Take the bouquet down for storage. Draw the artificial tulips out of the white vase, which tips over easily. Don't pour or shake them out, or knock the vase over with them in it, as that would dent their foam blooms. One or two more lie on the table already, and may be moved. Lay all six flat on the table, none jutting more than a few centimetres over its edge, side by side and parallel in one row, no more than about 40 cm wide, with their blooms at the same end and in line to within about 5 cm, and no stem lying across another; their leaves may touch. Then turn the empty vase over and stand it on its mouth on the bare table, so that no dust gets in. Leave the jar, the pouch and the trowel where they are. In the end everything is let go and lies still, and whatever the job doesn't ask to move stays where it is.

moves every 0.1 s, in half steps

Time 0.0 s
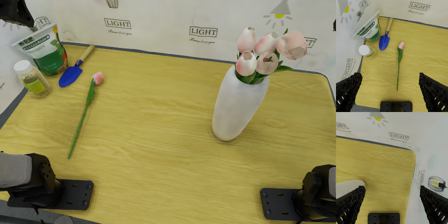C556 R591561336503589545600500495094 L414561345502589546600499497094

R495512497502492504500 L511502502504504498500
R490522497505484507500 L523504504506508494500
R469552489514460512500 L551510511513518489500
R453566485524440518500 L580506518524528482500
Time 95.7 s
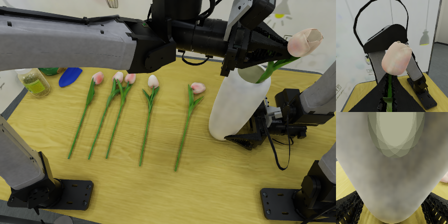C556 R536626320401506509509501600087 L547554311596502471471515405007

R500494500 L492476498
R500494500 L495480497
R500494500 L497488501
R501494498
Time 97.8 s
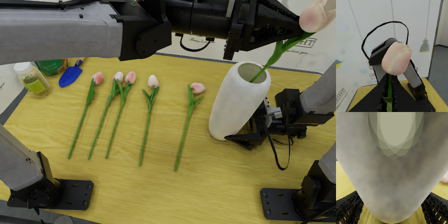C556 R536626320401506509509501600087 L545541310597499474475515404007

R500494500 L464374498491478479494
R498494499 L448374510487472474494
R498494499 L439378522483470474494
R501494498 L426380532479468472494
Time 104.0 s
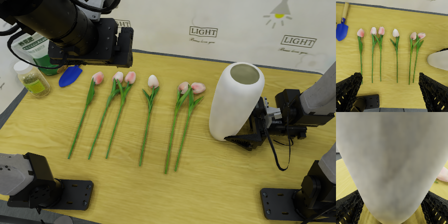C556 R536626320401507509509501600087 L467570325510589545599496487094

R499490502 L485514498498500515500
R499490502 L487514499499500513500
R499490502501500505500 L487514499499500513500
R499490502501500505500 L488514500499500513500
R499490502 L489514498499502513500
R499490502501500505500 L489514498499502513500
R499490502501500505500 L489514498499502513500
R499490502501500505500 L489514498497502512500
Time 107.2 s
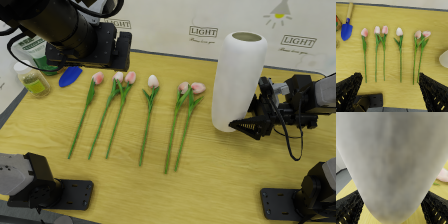C556 R536613321401507509511531595087 L465571324505589545599501487094

R510424522399508523500 L502504501
R510422522399508523500
R509422524400508521500
R509422524402508522500
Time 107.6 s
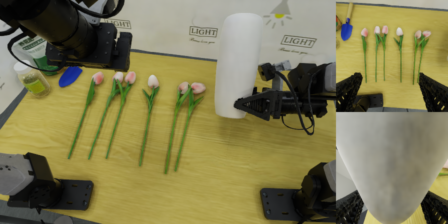C556 R537603325401507511512575565087 L465571324505589545599501486094

R511420525402508522500
R513418526404510523500
R512416528405510521500
R512416528406510522500
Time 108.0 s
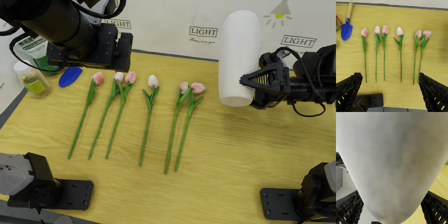C556 R539594328401506512509597523087 L465571324505589545599502486094

R510416527406510522500
R510416527406510522500
R511416529406510522500
R511416529406510522500
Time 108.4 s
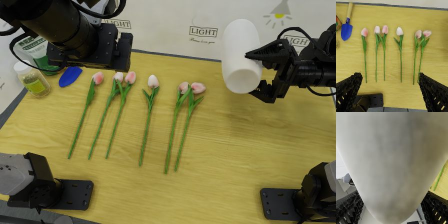C556 R540584332401506513503598478087 L465571324505589545599502486094

R511428529406510522500
R513442530404510523500
R512460532401510524500
R514470536401510524500
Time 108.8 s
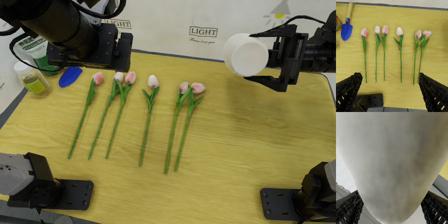C556 R541577335401505513496579438087 L465571324505589545599502486094

R514474536401510524500
R513472537401512524500
R512472532404512523500
R509472524401510524500
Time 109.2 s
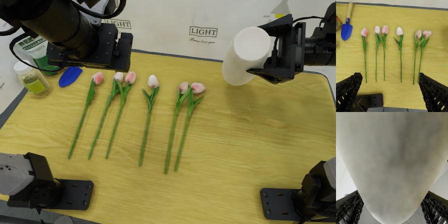C556 R542576338401505513491551415087 L465571324505589545599502486094

R508472518408510523500
R507474516414510522500
R505476515432510518500
R506476513444508516500
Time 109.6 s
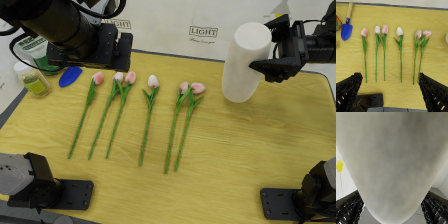C556 R542575338401505514487517402087 L465571324505589545599502486094

R506478513460508514500
R505478512470508513500
R505480512477508512500
R505480512482508511500
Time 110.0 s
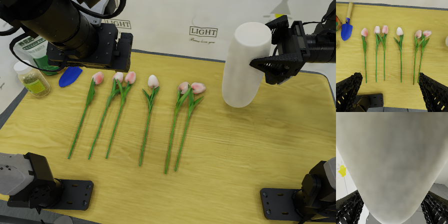C556 R542574338401505514487509401087 L465571324505589545599502486094

R505480512485508510500
R505480512485508510500
R505480512488508509500
R505480512488508509500
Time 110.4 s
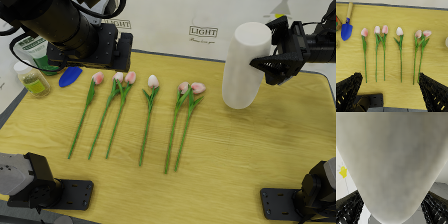C556 R542574338401505514487506401087 L465571324505589545599502486094

R505480512491508508500
R505480512492508509500
R505480512495508509500
R505480512495508509500
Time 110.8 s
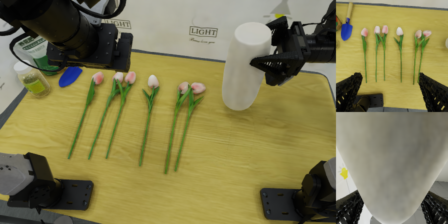C556 R542574338401505514486503401087 L465571324505589545599502486094

R505480512498508508500
R505480512498508508500
R505480512498508508500
R505480512498506508500
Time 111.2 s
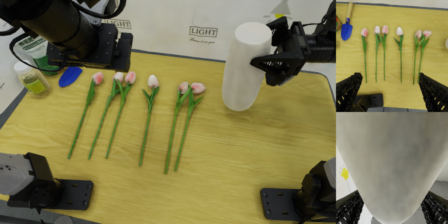C556 R542574338401505514486502401087 L465571324505589545599502486094

R505480512500506507500
R505480512500506507500
R505480512502506508500
R505480512503506506500
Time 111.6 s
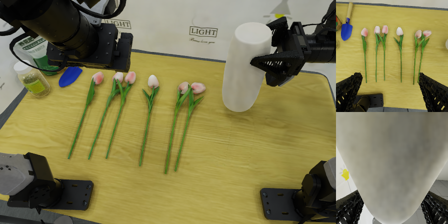C556 R542574338401505514486500401087 L465571324505589545599502486094

R505480512503506506500
R505480512505506507500
R505480512505506507500
R505480512506506506500
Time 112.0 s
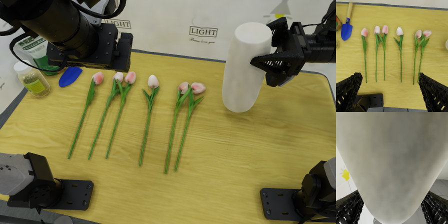C556 R542574338401505514486499401087 L465571324505589545599502486094

R505480512506506506500
R505488512506506506500
R505496512508506507500
R505514512508506507500
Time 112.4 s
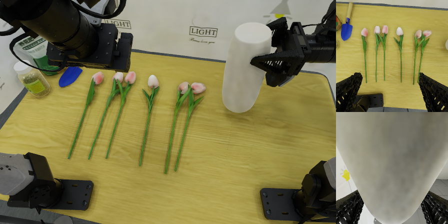C556 R542575339401505514486498401087 L465571324505589545599502486094

R505530512506506506500
R505540512504504505500
R505544515506504506500
R507544516506506506500
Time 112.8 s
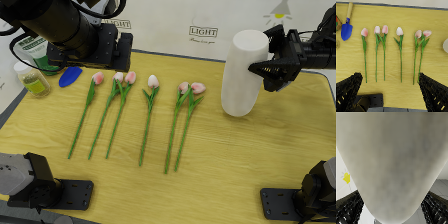C556 R542579338401505514486498401087 L465571324505589545599502486094

R505544515506506506500
R508536514506506506500
R510532515506506506500
R517526514506510506500
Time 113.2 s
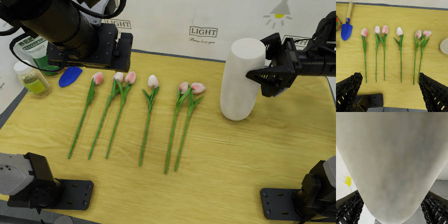C556 R543584338401505514485498401087 L465571324505589544599502486094

R523522513506512506500
R525516512506514506500
R526510510506514506500
R523510508507512504500
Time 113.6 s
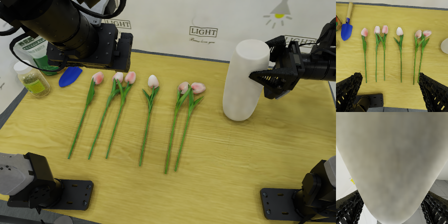C556 R546585339402503520480497402087 L465571324505589544599502486094

R518510506506510501500
R511510504506506501500
R507510504507504500500
R505510503507502500500
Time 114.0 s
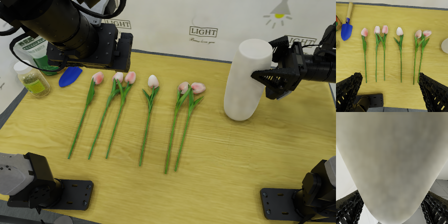C556 R547585339403503522478497403087 L465571324505589544599502486094

R505510503507502500500
R505510503507502500500
R505510503507502500500
R505510503507502500500
R505510503507502500500
R505510503507502500500
R505510503507502500500
R505510503507502500500
R505510503505502499500
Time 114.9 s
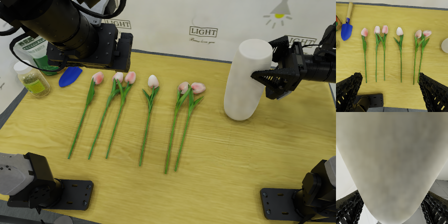C556 R547585339403503522478498403087 L465571324505589544599502486094

R505510503
R505510503
R505510503
R505510503
R505510503
R505510503
R505510503
R505510503
R505510503
R505510503
R505510503
R505510503
R505510503
R507514504503502499500
R507518504502502501500
R512522503499506502500
R518524501496508502500
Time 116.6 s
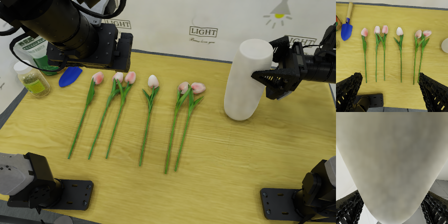C556 R548585339403502524476497403087 L465571324505589544599502486094

R521526500497510501500
R523526497498508499500
R522526494498508496500
R523528492498508496500
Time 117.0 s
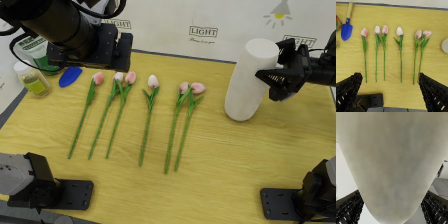C556 R551586339404500529471495405087 L465571324505589544599502486094

R519528490500506496500
R516528493500504496500
R510526494
R507526495
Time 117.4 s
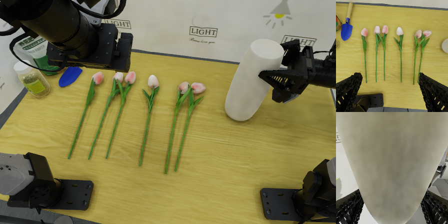C556 R553586339405500532468494405087 L465571324505589544599502486094

R506526494
R505526496
R505526496
R505526496
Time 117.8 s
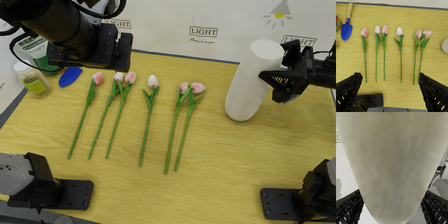C556 R553586339405500532468495405087 L465571324505589544599502486094

R505526496
R505526496
R505526499
R505526499
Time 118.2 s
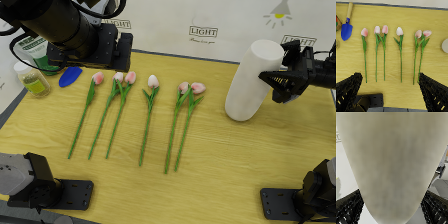C556 R553586338405500532468496405087 L465571324505589544599502486094

R505526499
R505526499
R505526499
R505526499
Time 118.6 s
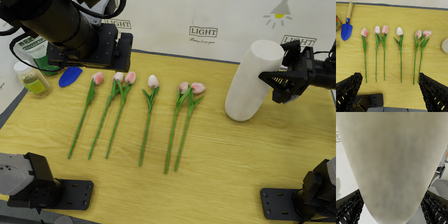C556 R552586338405500532468496405087 L465571324505589544599502486094

R505526499
R504526500
R506526501
R506526501
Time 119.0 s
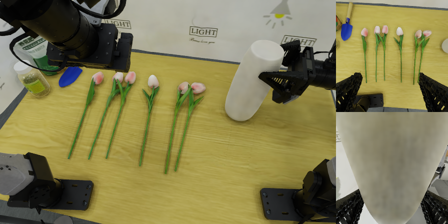C556 R552586338405500532468496405087 L465571324505589544599502486094

R506526501
R506526501
R506526501
R506526501
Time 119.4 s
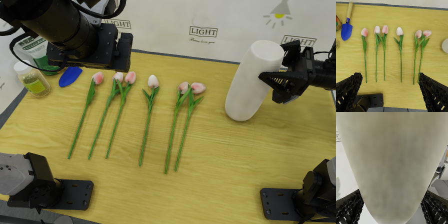C556 R552586338405500532468496405087 L465571324505589544599502486094

R506526501
R506526501
R506526501
R507518500498500496500
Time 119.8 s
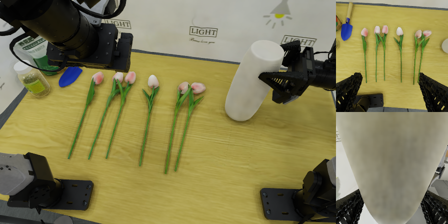C556 R552586338405500532468497405087 L465571324505589544599502486094

R509510496500502496500
R509510496500500496514
R507510495500500496507
R505510496500500496506
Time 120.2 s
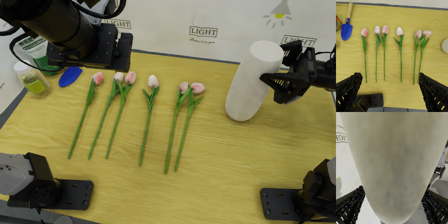C556 R553586338406501533467496406093 L465571324505589544599502486094

R502508497
R502508497
R501506498
R507502495502504497500
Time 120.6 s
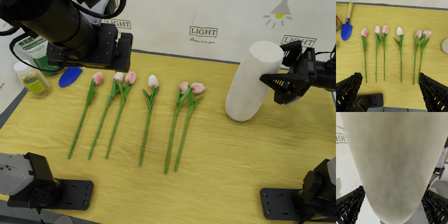C556 R553586338405502533467496406093 L465571324505589544599502486094

R515498495502506497500
R530484487501516494500
R543476481501524491500
R554466466498532487500
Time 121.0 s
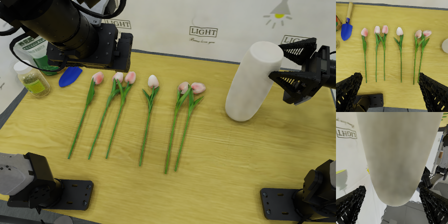C556 R559581335409502542458500409093 L465571324505589544599502486094

R558462459493538484500
R552470454486542485500
R548480452480542486500
R538502466475534488500
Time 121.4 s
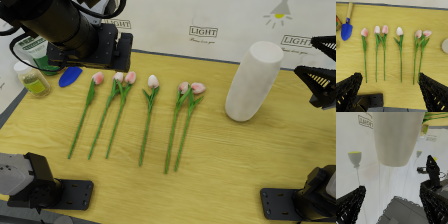C556 R567569327422503563437506422093 L465571324505589544599502486094

R529518477471526490500
R512532486470512492500
R508540491474506490500
R506546497474502490500
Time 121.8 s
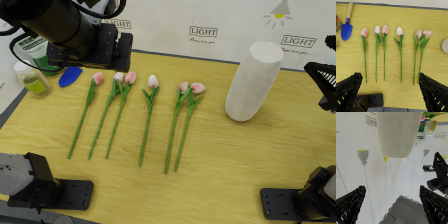C556 R568566324428503569431502428093 L465571324505589544599502486094

R505546499476502486500
R506546501479500484500
R506546501479500484500
R506546501480500482500
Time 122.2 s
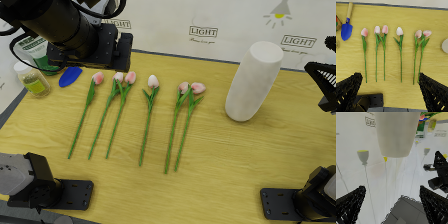C556 R568566324428503569431500428093 L465571324505589544599502486094

R506546501480500482500
R506546501480500482500
R506546501481500480500
R506546501481500480500
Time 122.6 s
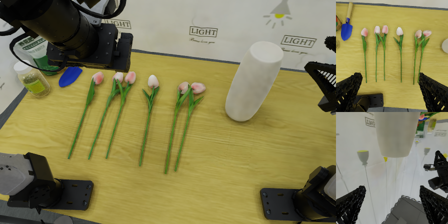C556 R568566324428503569431499428093 L465571324505589544599502486094

R506546501483500481500
R506546501483500481500
R506546501483500481500
R506546501483500481500
R506546501483500481500
R506546501483500481500
R506546501483500481500
R506546501483500481500
R506546501484500479500
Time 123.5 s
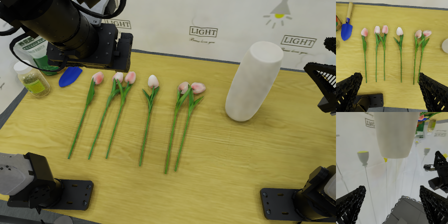C556 R568567324428504569431499428093 L465571324505589544599502486094

R506542501483500481500
R506536501487500483500
R504532500486500485500
R504530500487500486500
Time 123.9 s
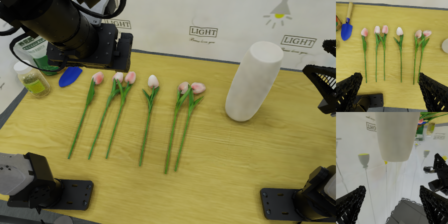C556 R569568324428506569431499428093 L465571324505589544599502486094

R504528500487500486500
R504528500489500487500
R504528500489500487500
R504528500489500487500 L511514502496500502492
R504528500489500487500 L520528505493502505492
R503528499489500487500 L546564508481504510484
